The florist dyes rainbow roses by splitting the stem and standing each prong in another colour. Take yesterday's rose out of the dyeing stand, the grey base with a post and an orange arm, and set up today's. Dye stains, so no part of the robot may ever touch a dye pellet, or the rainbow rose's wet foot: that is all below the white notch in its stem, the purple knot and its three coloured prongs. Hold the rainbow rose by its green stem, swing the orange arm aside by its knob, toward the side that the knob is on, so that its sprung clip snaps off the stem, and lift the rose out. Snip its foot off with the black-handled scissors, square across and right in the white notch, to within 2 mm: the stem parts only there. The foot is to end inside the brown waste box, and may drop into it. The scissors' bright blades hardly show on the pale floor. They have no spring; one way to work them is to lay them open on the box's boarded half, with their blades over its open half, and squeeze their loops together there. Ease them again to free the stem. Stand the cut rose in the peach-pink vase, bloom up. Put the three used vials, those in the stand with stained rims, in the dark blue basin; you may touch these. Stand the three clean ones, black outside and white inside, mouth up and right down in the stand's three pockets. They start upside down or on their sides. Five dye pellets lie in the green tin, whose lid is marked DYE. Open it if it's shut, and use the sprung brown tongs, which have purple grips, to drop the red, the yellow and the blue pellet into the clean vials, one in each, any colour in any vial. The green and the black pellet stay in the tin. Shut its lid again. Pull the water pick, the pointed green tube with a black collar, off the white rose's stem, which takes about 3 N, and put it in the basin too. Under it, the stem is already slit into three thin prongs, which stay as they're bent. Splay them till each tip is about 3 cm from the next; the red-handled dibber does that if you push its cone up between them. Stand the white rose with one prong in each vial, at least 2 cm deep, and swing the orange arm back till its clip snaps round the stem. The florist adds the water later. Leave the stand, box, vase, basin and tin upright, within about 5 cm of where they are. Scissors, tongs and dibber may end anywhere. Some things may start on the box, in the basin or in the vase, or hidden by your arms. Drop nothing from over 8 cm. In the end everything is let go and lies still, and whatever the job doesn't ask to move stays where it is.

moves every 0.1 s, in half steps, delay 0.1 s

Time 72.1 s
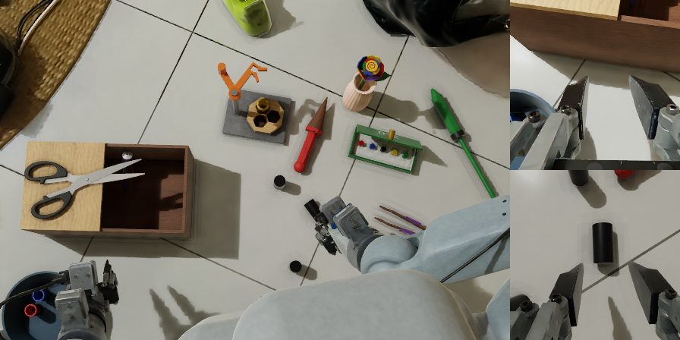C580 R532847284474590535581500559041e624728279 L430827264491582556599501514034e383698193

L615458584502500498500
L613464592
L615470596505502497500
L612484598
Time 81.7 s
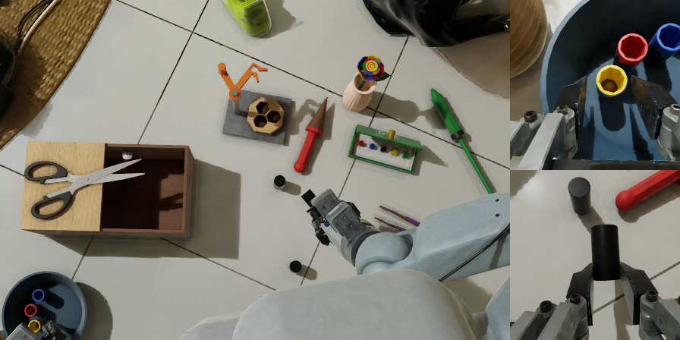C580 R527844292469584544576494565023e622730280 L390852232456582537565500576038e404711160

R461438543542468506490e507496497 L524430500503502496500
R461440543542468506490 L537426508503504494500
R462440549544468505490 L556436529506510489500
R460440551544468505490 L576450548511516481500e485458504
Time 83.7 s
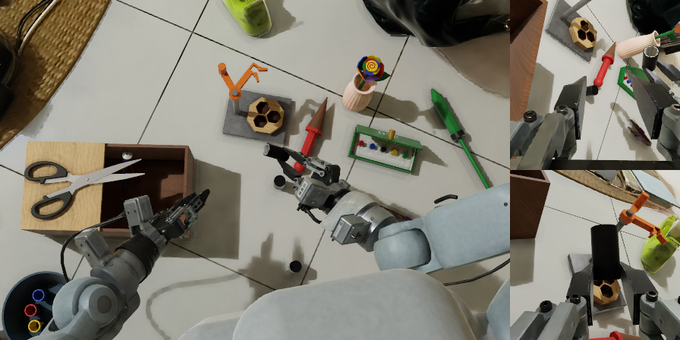C580 R509817310436543563543451576023e623725284 L483811297559548565563422500038e402727178

L588504574514520478500
L579506567511518479500
L558506547508514485500
L537506536505510491500e533540537
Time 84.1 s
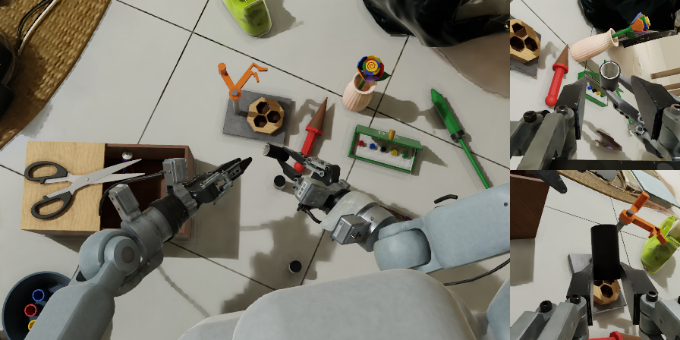C580 R509817310436543563543451576023e623725284 L499810310574532559549414485038e410743189

L518506515503504496500e520522515
L503502507
hold
hold
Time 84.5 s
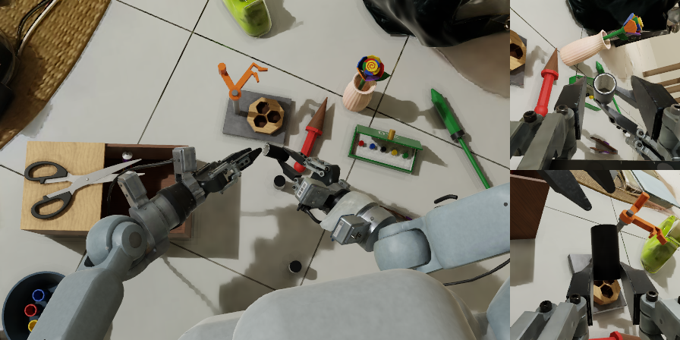C580 R509817310436543563543451576023e623725284 L502810312576530558548414483038e413747193

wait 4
L512508500
L524516502
L532518503
L530516505
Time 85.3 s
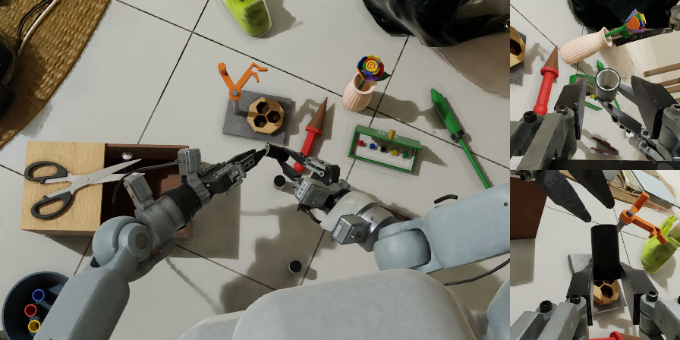C580 R509817310436543563543451576023e623725284 L504813312575530558548414483038e415749193

L526514504
L524514504498500500500
L514508502
L506502501
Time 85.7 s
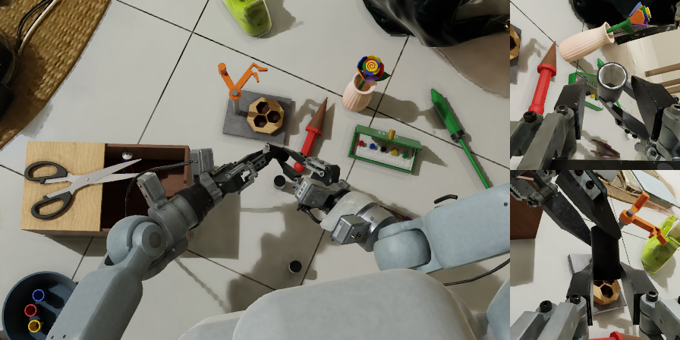C580 R509817310436543563543451576023e623725284 L509816312575531558548414484038e418751194

hold
hold
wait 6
L502500500500500500462
L500500500500500500462
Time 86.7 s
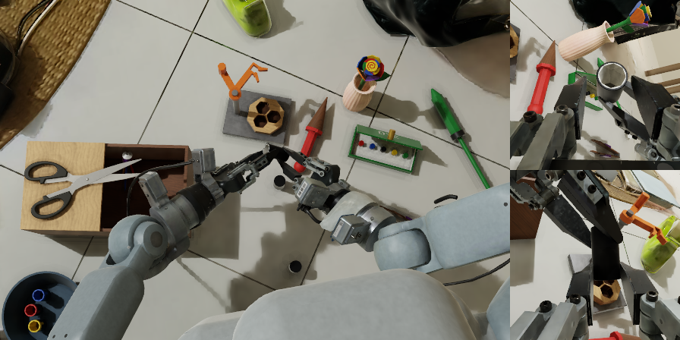C580 R509817310436543563543451576023e623725284 L509816312575531558548413484032e418752194

L500500500500500500474
L498500500500500500477
L498500500500500500477
L498500500500500500477
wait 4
R500500500500500500519
R500500500500500500519
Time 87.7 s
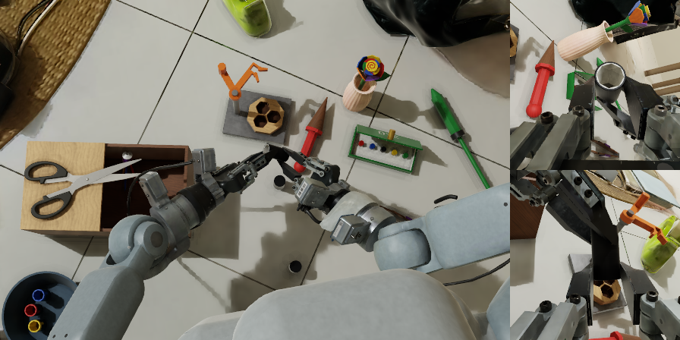C580 R509817310436543563543451576024e623725284 L510816312576531558547413484024e418752194

R500500500500500500516
R502500500500500500506
hold
hold
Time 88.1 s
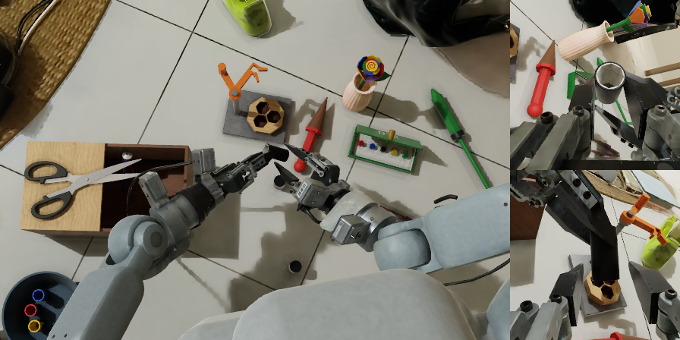C580 R509817310435542563543451576041e623725283 L509816312576531558547413484024e418752194

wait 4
R521516495
R540530490498502502500
R541550482484506502500 L487492506500500502490
R522558477473508504500 L472486512499500506490
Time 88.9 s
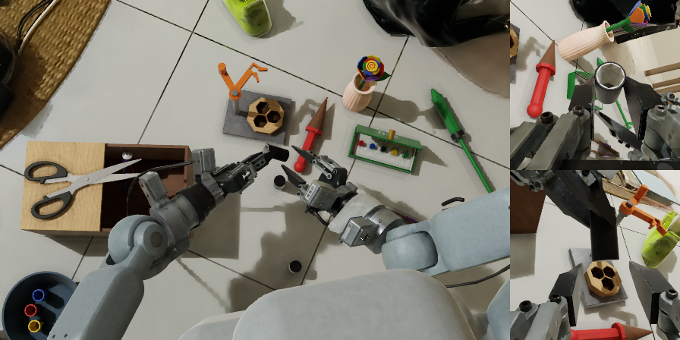C580 R515822308436545562545456578042e624725282 L509815312576531558548413484024e418751195

R506564473460510510500 L474496524503500519490
R499574467452514513500 L489506533504500529490
R498568473456514511500e501520480 L502516543504502541490
R496562473460512510500e501520480 L506522552505502549490
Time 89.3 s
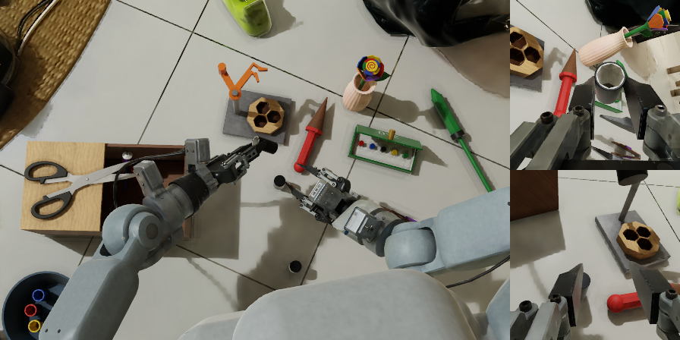C580 R515834303436557552553482583042e624727281 L504818317569544558562423484024e417751197

R502546484473510506500 L509518558506502552490
R501532492483506504500 L512522556504502553490
R499516496491502503500 L512522556504502553490
R500506500 L511522558506502554490
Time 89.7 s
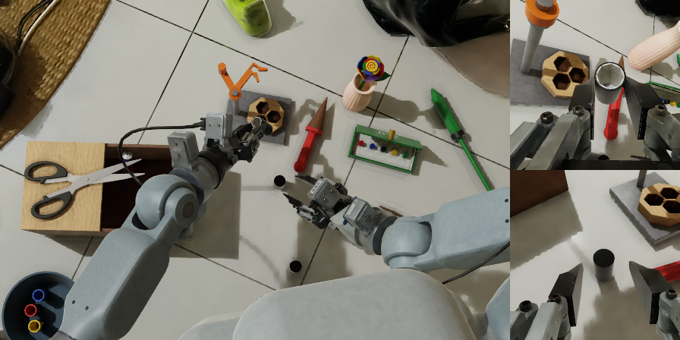C580 R515842300436563545558500582042e624729278 L504825328546566559587454483023e422756208

L508526556504502553490e539520589
L506530552502502553490e540514595
L506530543502504543490
L507534531501502531490
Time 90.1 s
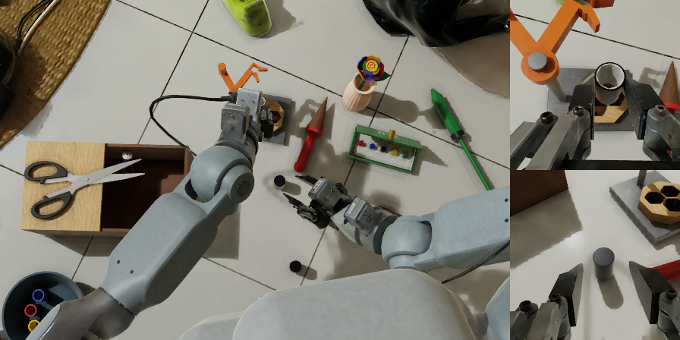C580 R515843300436563545558501582042e623730278 L505831340519577560598490481023e431761224

L496546516499500518490
L499550504497502508490e491488543
L494532501e481486533
L491508505
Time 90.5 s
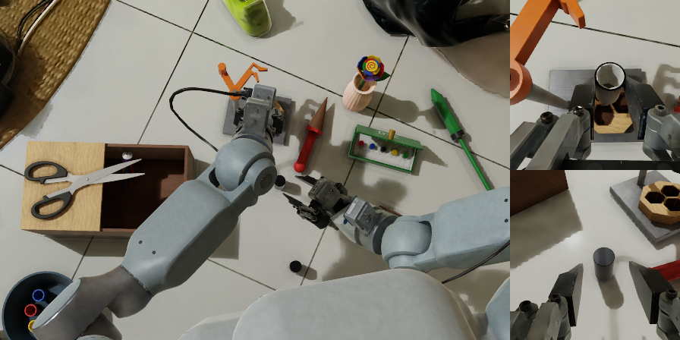C580 R515843300436563545558501582042e623730278 L506839342512580560598500480023e435761231

hold
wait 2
R498506502 L498504502
R493514505 L498506502
R491518507 L498510500
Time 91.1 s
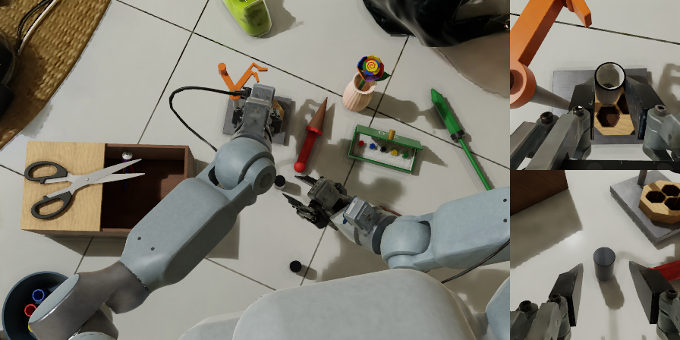C580 R514844300436563545558501582042e622731278 L505840343511579560598502480023e434760234

R493518507 L500510498e485488522
R495514505 L502508498e482486528
R495514505 L498506502
R493514507 L500508500
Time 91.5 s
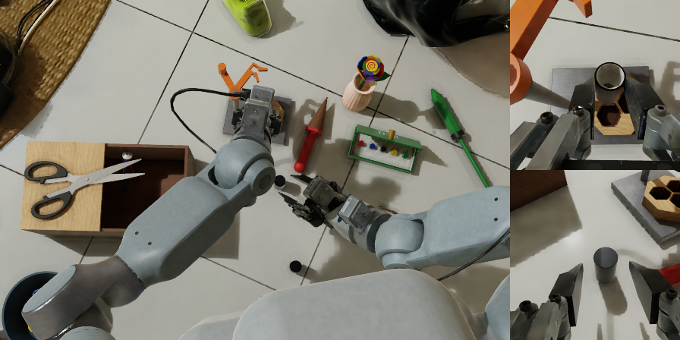C580 R513847301436563545558501582042e620733279 L505841343511579560598501480023e432759236

R493516509 L500510500
R493516509 L500510500e491490519
R495512505 L502506500e488488523
R495512505 L498508502
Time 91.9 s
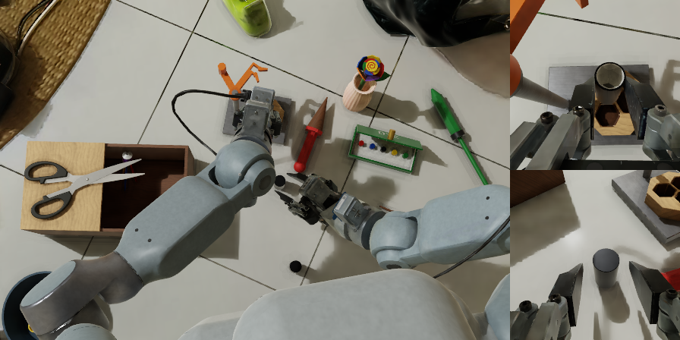C580 R511850303436563545558501582042e618735279 L505843342511579560598501480023e431758238

R493514507 L500512500
R493514507 L502514498
R497508504 L502514500
R502504502 L502518500e500494516
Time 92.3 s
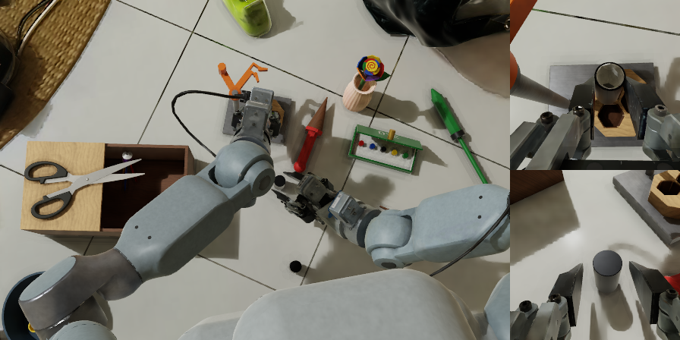C580 R509852304436563545558501582042e616736279 L505845343511579560598502480023e431757240

L502516498e497494518
L498512500
L496512499
L500512500
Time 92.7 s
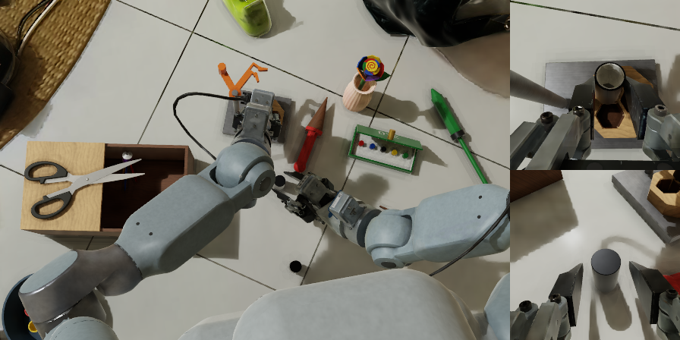C580 R510853304436563545558501582042e615736279 L505848343511579560598502480024e431756242

L502510500
L500510500500498500490
L500512500502498498490
L498512498
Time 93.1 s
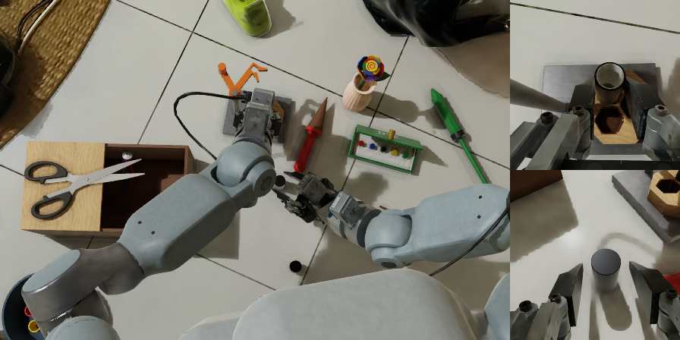C580 R510853304436563545558501582042e615736279 L506848344511578561598501481024e432757242

L499512496502500500490e495496503
L496510497504500501490e495496503
L496508497504502499490
L496506497506502499490
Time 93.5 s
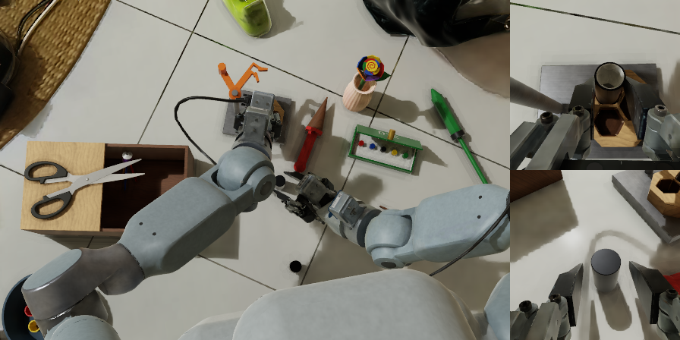C580 R510853304436563545558501582042e615736279 L506850344512577563598501481024e431756242

L496508497506500499490
L496508497504500499490
L498506498504500499490
L498506498506500499490
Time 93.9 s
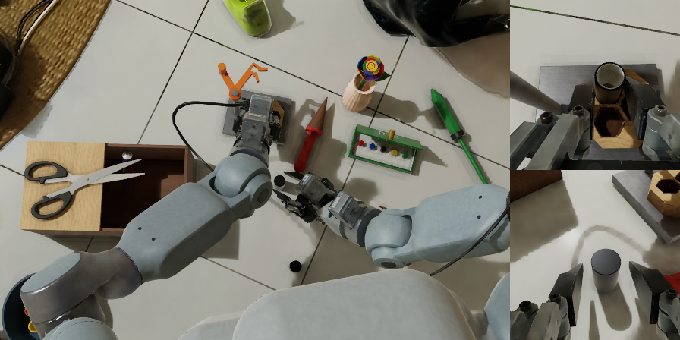C580 R510853304436563545558501582042e615736279 L506850344513574566598500480024e431757241

L498504500
L498502500
hold
hold
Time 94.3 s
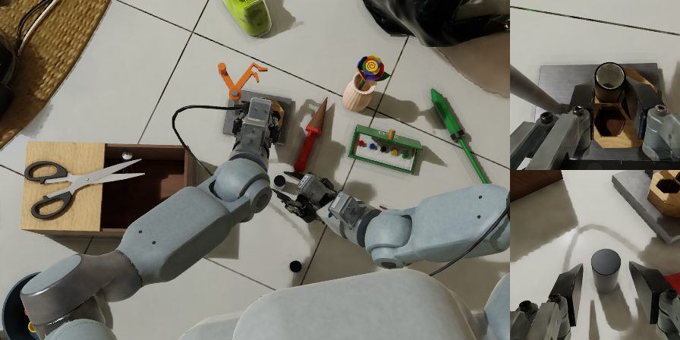C580 R510853304436563545558501582042e615736279 L506851343513572568598500480024e431757240

R500500500500500500460 L498500500500500500515
R500500500500500500460 L498500500500500500515
R500500500500500500470 L498500500500500500513
R500500500500500500478 L502500500500500500505
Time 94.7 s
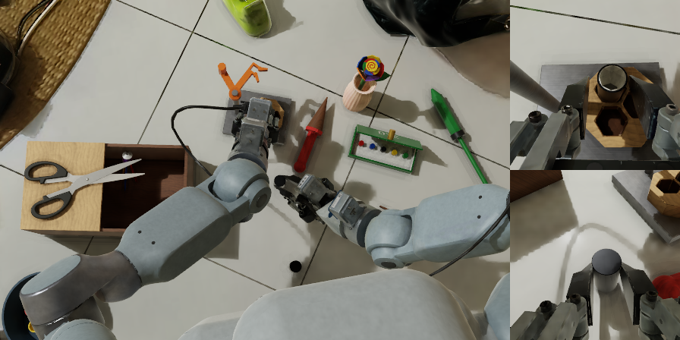C580 R510853304436563545558501582023e615736279 L505851343513572568598500480037e431757240

R500500500500500500478
R500500500500500500478
hold
hold
hold
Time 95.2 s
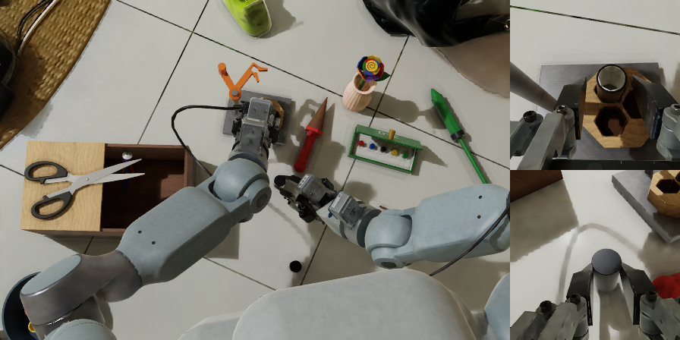C580 R510853304436563545558501582023e615736279 L506851343513572568598500480038e430757240

L497474493
L496448485
R500470500 L494424463498498486500
R500442500 L491414442498498473500
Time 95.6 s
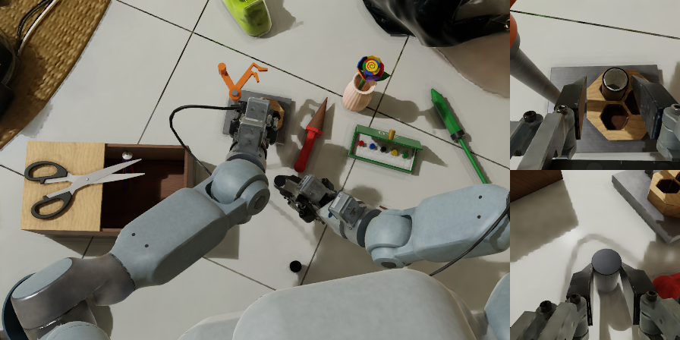C580 R510852304436563545558501582023e617735279 L504844341514572568598499481038e426755237

R508406511496502516490 L477408424497498465500
R518384517489504533490 L481402414498496459500e410452399
R538376532487506543490e587430459 L477400410498496457500e415440394
R539372536487506549490e581438448 L480402408496496457500
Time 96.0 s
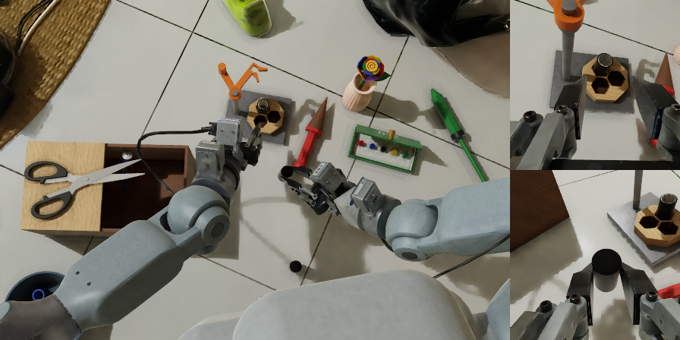C580 R513832306428555543558514580023e627725278 L498827326529568567595475484038e408746221

R545378539487510549490 L473402413496496457500
R541380539486510550490 L475400413497496453500
R529394533486508552490 L479410428495496451500
R523410534486506550490e519504458 L484420443495496451500
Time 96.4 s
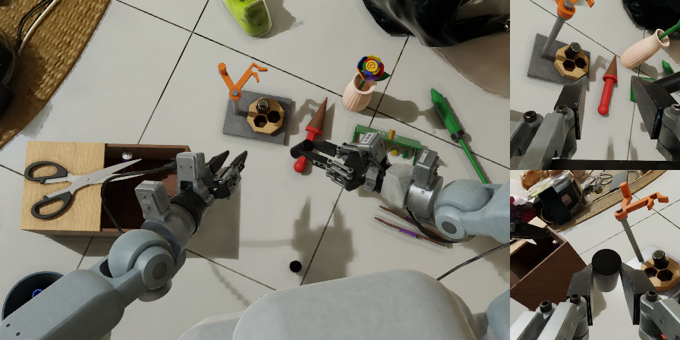C580 R521806314414529543551545573023e639715269 L493807308549557566582443489038e392728205

R509432532487506549490e504532460 L488436474496494449500
R503446533484510550490 L495454491494494448500
R482466526484508552490 L499474522496494449500e514524486
R470482524486508550490 L504488541495494451500e532556491
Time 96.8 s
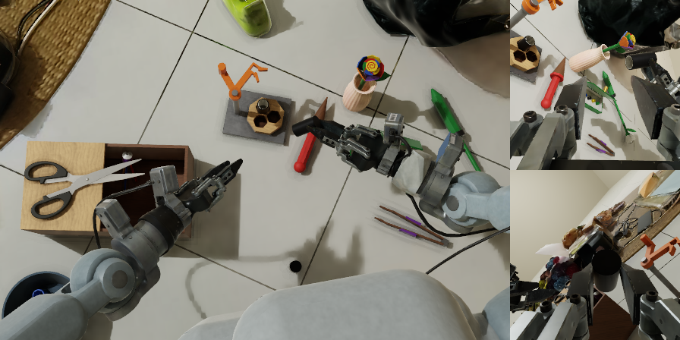C580 R523791321411499546532570564023e638722263 L493793304565536566553416493038e388719200

R460498522484508550490e436604468 L509500560493492450500
R454506521484508550490e421610460 L513506571494492448500
R462508523485508544490 L510508566495492455500
R469510520488506537490 L505510557496494463500
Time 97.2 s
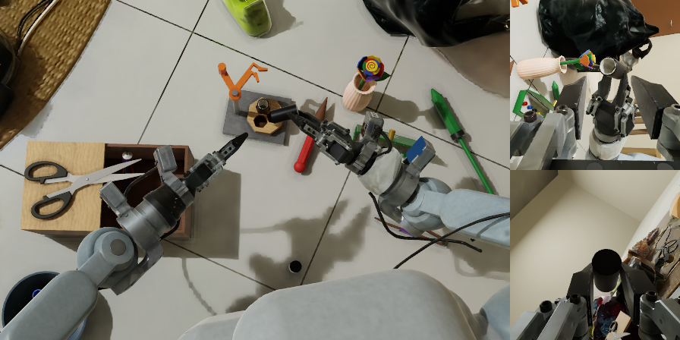C580 R514789325419471552505584555023e625741259 L497790315572512568518402499038e396733201

R479508515492506525490 L504508541498496475500
R485510508493504517490e459536478 L501506531498496484500
R495506505497502508490e481520481 L500504514499498492500
R502504502 L499502504
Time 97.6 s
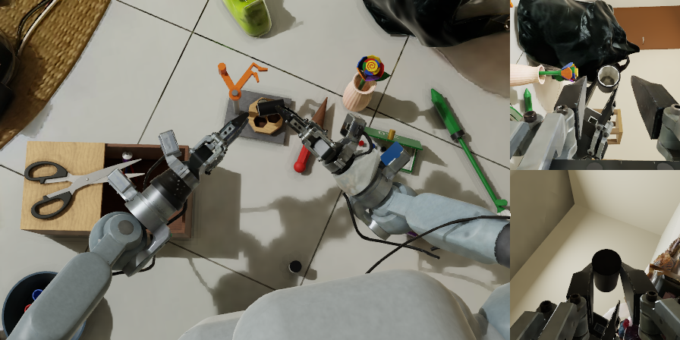C580 R510790328427460556491586550023e614751256 L498791323571501570501400500038e403742204

R504502501
hold
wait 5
L514500504
L527500510
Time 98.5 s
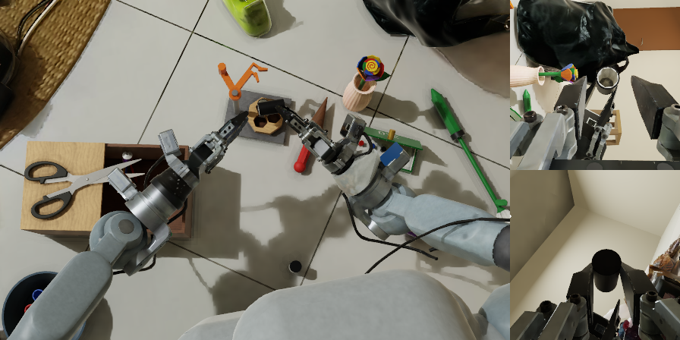C580 R510790328427460556492586550023e613752255 L498791323571500570500400500038e404742205

L532500515
L530500515
L526502514
L524502512500502500500
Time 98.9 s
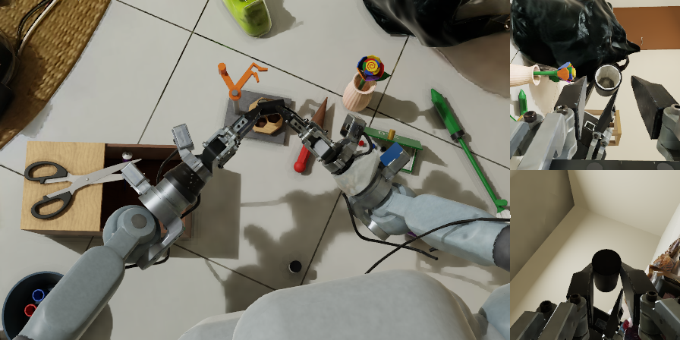C580 R510790328427460556492586550023e613752255 L505791326571500570500400500038e407745207

L511502508
L501502504
L500504500
hold
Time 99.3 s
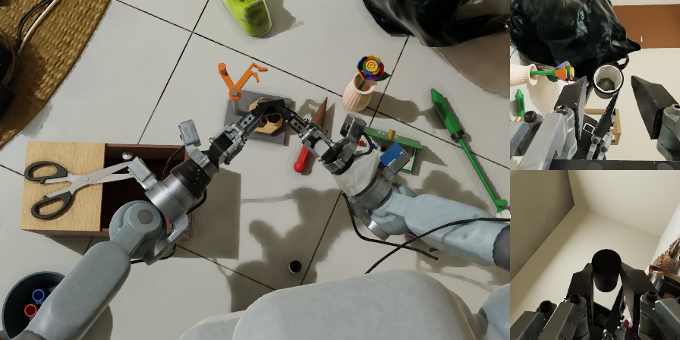C580 R510790328427460556492586550023e613752255 L506791327572500570500400500038e408747208

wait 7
L500500500500500500462
L500500500500500500462
L500500500500500500474
L500500500500500500478
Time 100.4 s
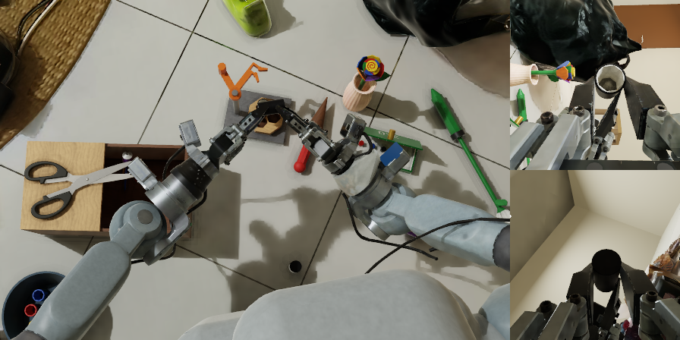C580 R510790328427460556492586550023e613752255 L506791327572500570500400500023e408747208

L500500500500500500478
L500500500500500500478
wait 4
R500500500500500500520
R500500500500500500520
R500500500500500500516
R500500500500500500505
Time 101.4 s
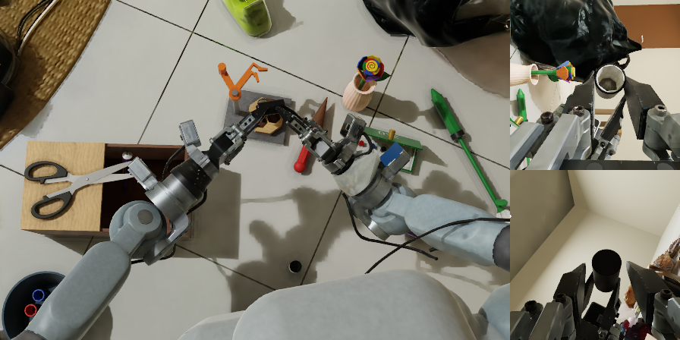C580 R510790328427460556492586550039e613752255 L506791327572500570500400500023e408747208

hold
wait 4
R526500502
R552500504500498498500
R574504489510492485500 L484502500500500502490
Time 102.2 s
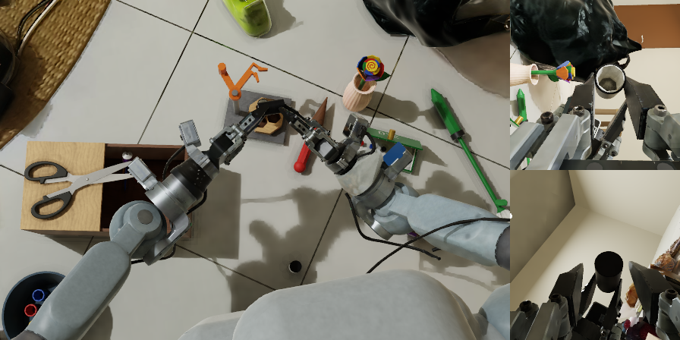C580 R513790328427460556491586550042e615750255 L506791327572500570500400500023e408746208

R579502470520486477500 L466504497499500504490
R584500454527480468500e573442489 L474514500498500516490
R583500446530476462500e573434487 L491522505496502526490
R575500447530478464500 L508524511494504538490
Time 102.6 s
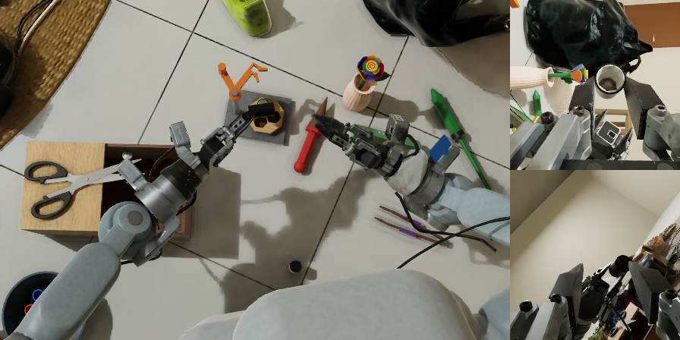C580 R529790320414468540500578562042e628740254 L502795327572508569509400503023e405744208

R557498442530478464500 L512532514493504547490
R530496448525480471500 L518528513492506549490
R517494458519484479500 L518530513492508549490
R502494462515486482500 L518530517494508550490e515516533
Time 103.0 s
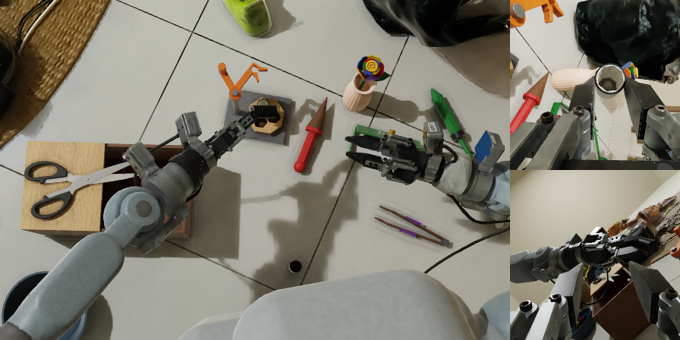C580 R539790308403486519507562578042e640725254 L503806329564542565548413509023e403742213

R503496466515488484500e522468487 L520532517494506550490e527526538
R503494456519484479500e527458484 L522530515492506549490
R506496444525482471500 L520532515492506549490
R506492444527482472500 L522534515492506549490
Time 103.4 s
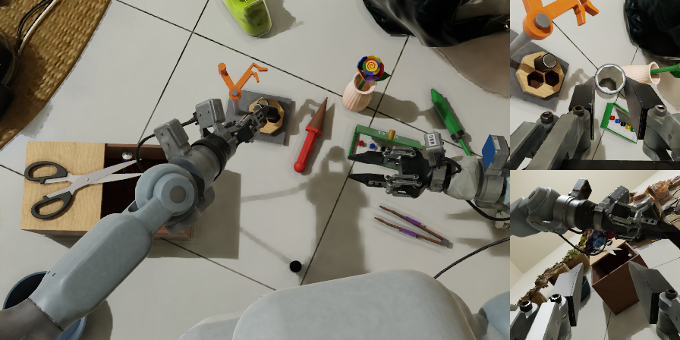C580 R540791298400503507508549587042e645716252 L505816332544568559578439512023e410747224

R501490443524482473500 L520538513490508551490
R499492455517484480500 L520540517492508551490
R499490469512488488500 L515542519492506551490e589536568
R495510465515488484500 L514544512490506549490e596530563
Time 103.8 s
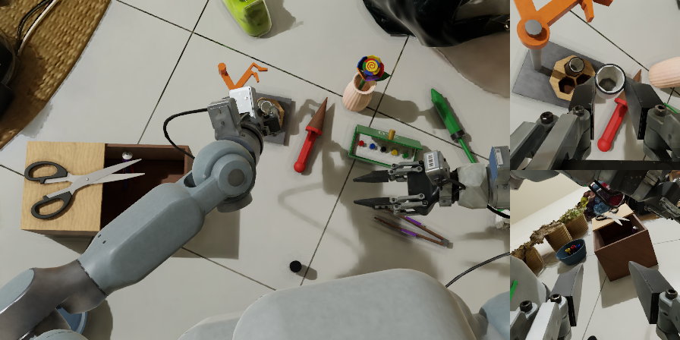C580 R541791288402519498504535594042e650705251 L508825335517583552596474511023e424753238

R493524454518486476500e510478485 L512544512491506547490
R480552442520482475500e502500486 L506544513492504539490
R469576439524480473500 L504546511493502529490
R461598439520482477500 L497548506495502517490
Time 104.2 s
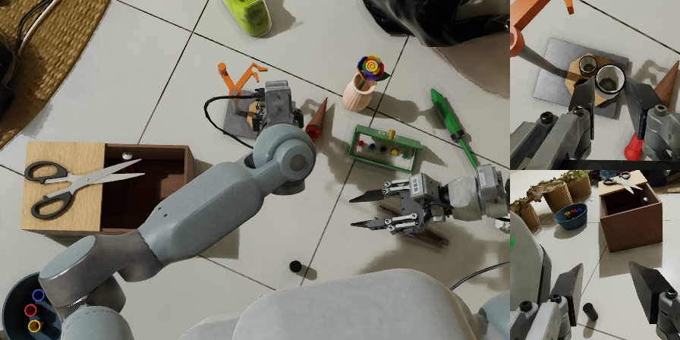C580 R539801279407537491499521598042e651704249 L511832337496588548600500509024e438757248

R456606443517486480500 L496548501495500507490e513494522
R458616447515488480500 L494528501e499490518
R461618448513488480500 L497506504
R464606456513488482500
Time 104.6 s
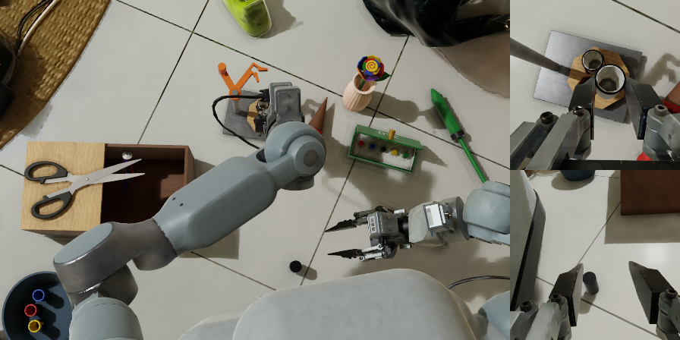C580 R530824267416553487490508599042e646716249 L510840337491589546599506509024e442756252

R470596459513490484500e464568484
R478570472508494489500e472552482
R485550479503496492500 Le492490513
R497526495503498494500 Le492490513
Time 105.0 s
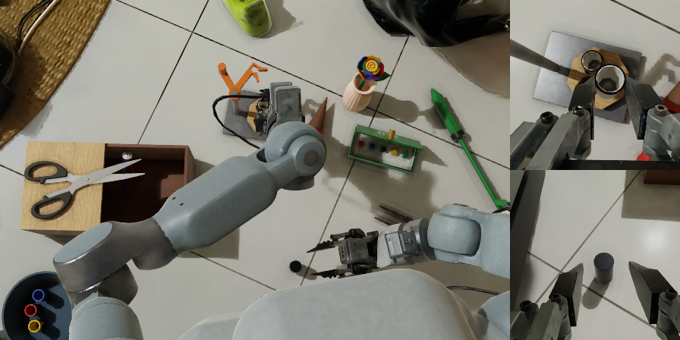C580 R524842260423562486483501599042e640728248 L511840337492589545599505509024e442756252

R500508498 L495498503
hold
hold
hold
